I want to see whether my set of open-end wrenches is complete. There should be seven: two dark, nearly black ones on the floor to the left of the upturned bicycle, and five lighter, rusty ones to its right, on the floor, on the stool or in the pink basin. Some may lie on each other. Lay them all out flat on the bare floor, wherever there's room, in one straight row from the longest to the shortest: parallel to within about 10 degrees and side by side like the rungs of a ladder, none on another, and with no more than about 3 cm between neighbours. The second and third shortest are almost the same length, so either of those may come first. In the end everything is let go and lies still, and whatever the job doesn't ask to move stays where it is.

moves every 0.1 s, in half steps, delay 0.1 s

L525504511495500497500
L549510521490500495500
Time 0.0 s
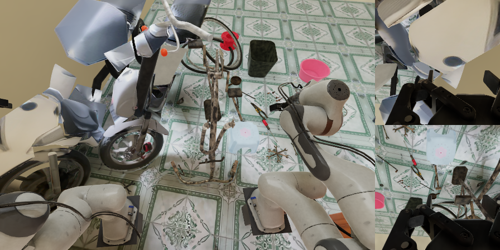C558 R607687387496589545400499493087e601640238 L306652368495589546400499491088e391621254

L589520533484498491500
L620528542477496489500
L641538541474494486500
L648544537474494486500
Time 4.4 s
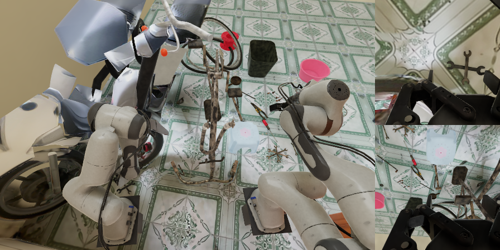C558 R607687387496589545400499493087e601640238 L391823339506600493425500434088e429657352

L424612488504498507500
L445598493504500505500
L469564502
L484536510
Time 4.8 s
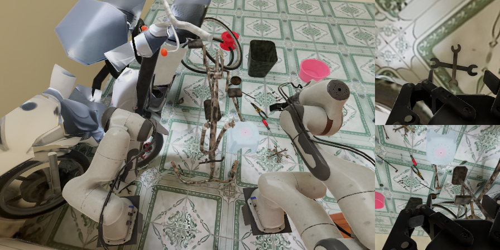C558 R607687387496589545400499493087e601640238 L382838336503600493426498433088e431674359

L494514513
L501502515
L503498514
L502498512
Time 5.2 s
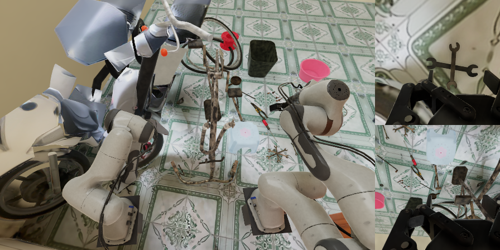C558 R607687387496589545400499493087e601640238 L381840336502600493426497433088e432678360

L503496508
L502496506
L503496503
L503496501
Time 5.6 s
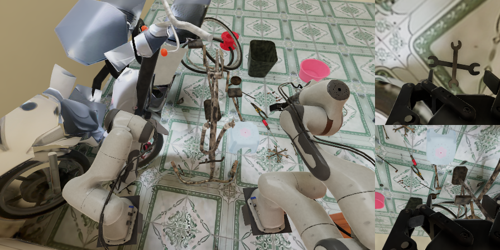C558 R607687387496589545400499493087e601640238 L381840337503600494425498433088e431678360

L502496499
L502496499
L502496499
L502496499
L502496499
L502496499
L501496497
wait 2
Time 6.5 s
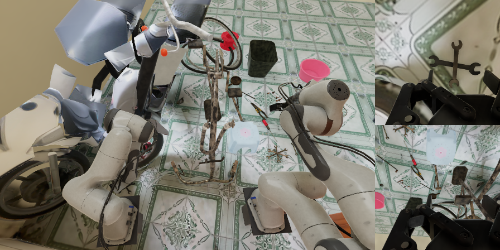C558 R607687387496589545400499493087e601640238 L381840337503600495426499433088e431677360

hold
hold
hold
L497522497500500500463
L494540496502502499463
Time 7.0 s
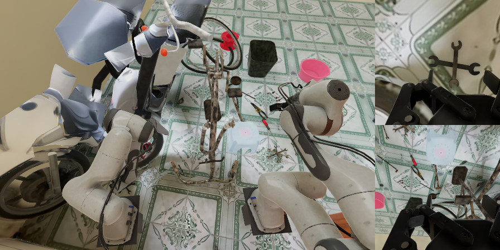C558 R607687387496589545400499493087e601640238 L381839337503600495426499433085e431678360

L489562491500502500465
L482582485498504501476
L480586486498504501486
L485584486497502503495
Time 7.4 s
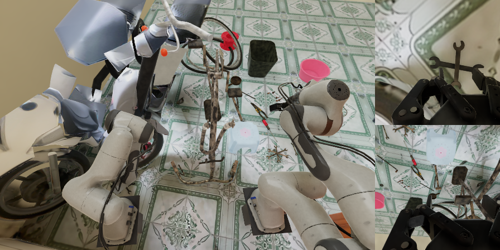C558 R607687387496589545400499493087e601640238 L381845337505600497425502434051e431682361

L489574487
L493564492
L496554493
L496546493
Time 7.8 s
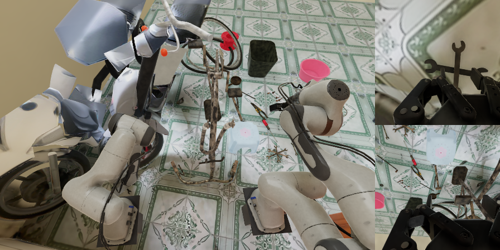C558 R607687387496589545400499493087e601640238 L380852337504600497425501434051e431690362

L497542491
L496540489
L496540489
L496538489
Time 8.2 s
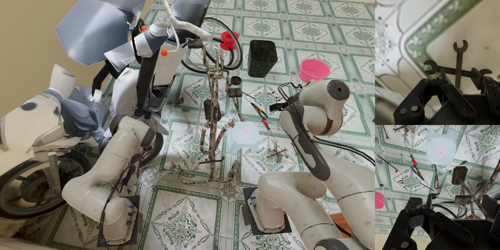C558 R607687387496589545400499493087e601640238 L379854337504600497425501434051e431693362

L496534489
L498530488
L497524486496500501460
L497518486496500501460
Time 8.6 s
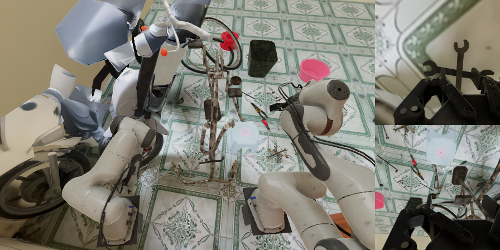C558 R607687387496589545400499493087e601640238 L379856337504600497424501435049e431694362

L498514488496500501460
L498512488496500501463
L498492488496500501473
L496472489496500501475
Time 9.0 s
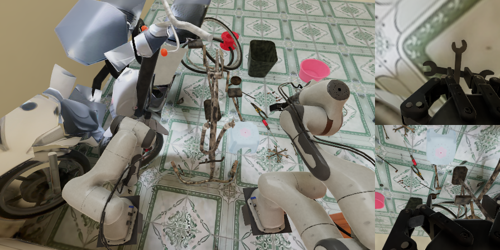C558 R607687387496589545400499493087e601640238 L379856337504600497424501435026e431693362

L496446489496500501475
L497422492496500501475
L498422494
L501428496
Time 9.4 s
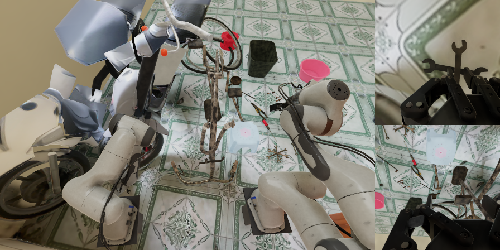C558 R607687387496589545400499493087e601640238 L379849337504600497425501434026e431688362

L502448493
L501468491
L499484490494502502490
L495492491494504502490
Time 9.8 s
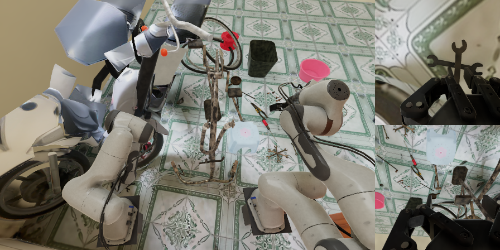C558 R607687387496589545400499493087e601640238 L380843337505600498426502433026e430682361

L493496492494504502490
L494498494
L497498497
hold
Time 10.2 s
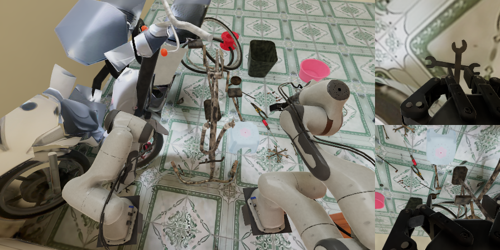C558 R607687387496589545400499493087e601640238 L379843336504600496424500435026e430681361

hold
hold
hold
L516484503498506501490
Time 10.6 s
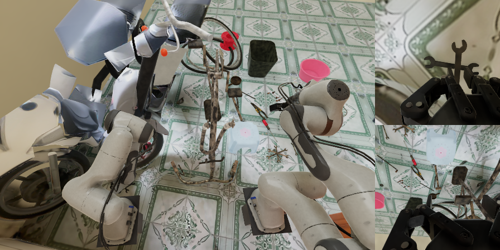C558 R607687387496589545400499493087e601640238 L379842336504600495424500435026e431680361

L532468506498514501490
L564460508496530501490
L591456507496542499490
L611460503494552500490
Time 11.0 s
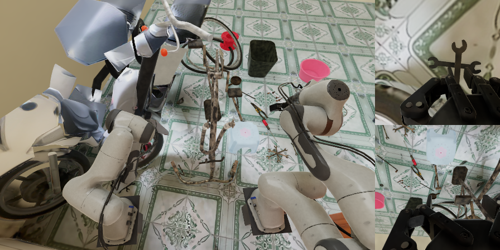C558 R607687387496589545400499493087e601640238 L384839338503600493418498442026e435677358

L618466500493556498490
L615472497493558498490
L610476494493558498490
L606480494492558496490
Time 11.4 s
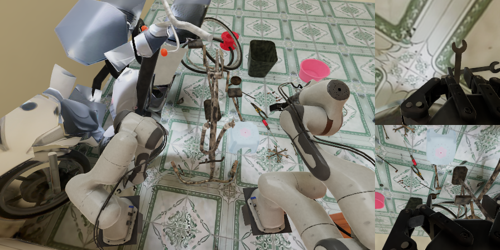C558 R607687387496589545400499493087e601640238 L401835339500599489406497467026e446670349

L603482493494558496490
L604484494494558496490e545472447
L606486494496558495490
L606488489496560495490
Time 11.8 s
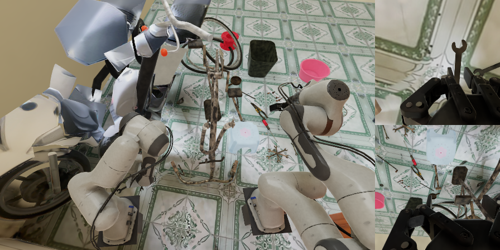C558 R607687387496589545400499493087e601640238 L416832339498599486400498495026e454665341

L607492485496558495490
L605494479494558496490
L602496476494558496490
L600498470496556495490
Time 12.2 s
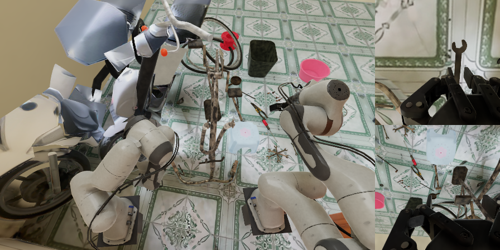C558 R607687387496589545400499493087e601640238 L432830337495599485403500526026e459662333

L600500464496554495490
L599504456496554495490
L599506450496556495490
L595510443496554495490
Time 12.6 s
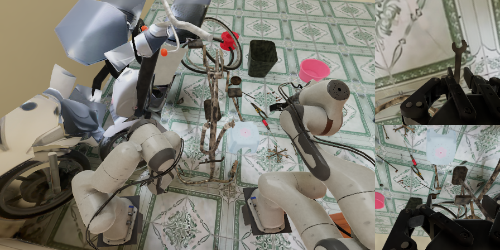C558 R607687387496589545400499493087e601640238 L447829333494599485415502552026e463661327

L593512437496554495490
L591514431496554495490
L589518426496554495490
L585522421498554494490e541522433
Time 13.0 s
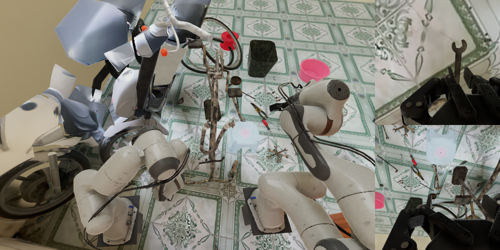C558 R607687387496589545400499493087e601640238 L461829325492599487434505575026e468661319

L580526418499554496490e542528431
L576532413499554496490
L572538412499556498490
L567542412501554497490
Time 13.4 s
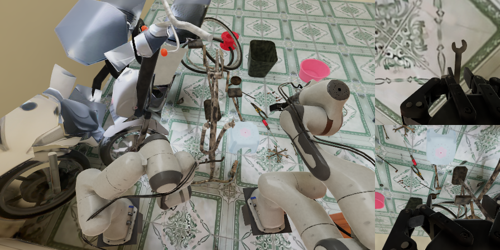C558 R607687387496589545400499493087e601640238 L475829314493599489458507590026e472661309

L565544412501552497490
L561546412501552497490
L559548412504552499490
L555552414506552498490
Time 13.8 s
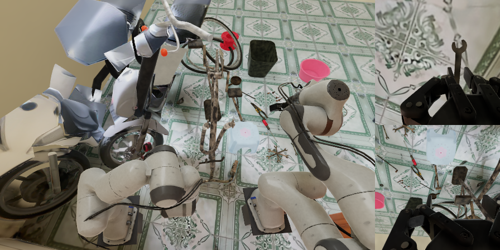C558 R607687387496589545400499493087e601640238 L486832304493600493482506598026e476664299

L552558417508552499490
L546580425508550499490
L543600433509548501490
L525614456507534502490
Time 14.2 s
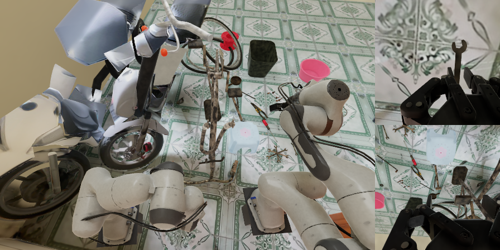C558 R607687387496589545400499493087e601640238 L498837290496600499513502599026e479670283

L509622476506522504490
L496614495502510506490
L489602506e517600507
L488584508e514582516
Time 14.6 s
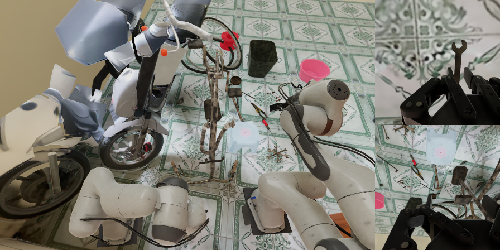C558 R607687387496589545400499493087e601640238 L501849286495600502523499597026e481680275

L485570505
L482552502
L480540498
L479532494497496503514
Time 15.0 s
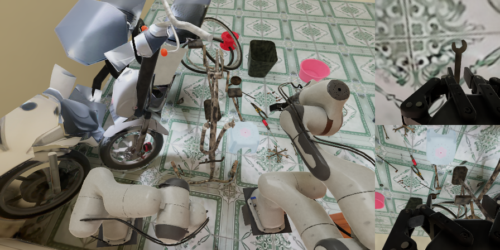C558 R607687387496589545400499493087e601640238 L501853287495600503524498597026e482686276

L478528493497496503507
L478528493497496503507
L479526494
L487520498
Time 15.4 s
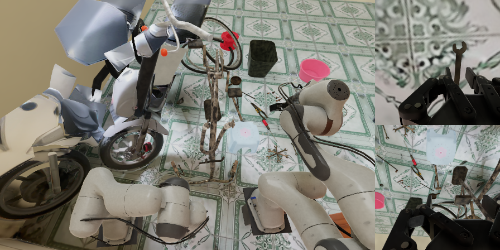C558 R607687387496589545400499493087e601640238 L500856287494600502523499597033e483688277

L494512500
L497506499
L497506499
L497506499
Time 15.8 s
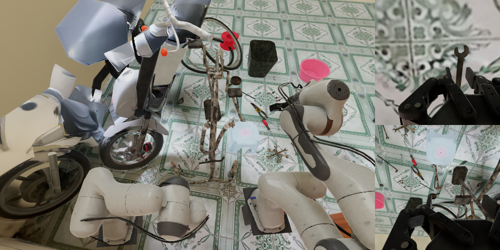C558 R607687387496589545400499493087e601640238 L499856287494600502522499598033e483688278

L497506499
L497506499
L497506499
L497506499
L497506499
L497506499
L497506499
L497506499
L497506499
L497506499
L497506499
L497506499
L497506499
L497506499
L497486499
L497468499
L491436503503498501500
L484406510505496503500
L453382537518488502500
L425368559528480503500
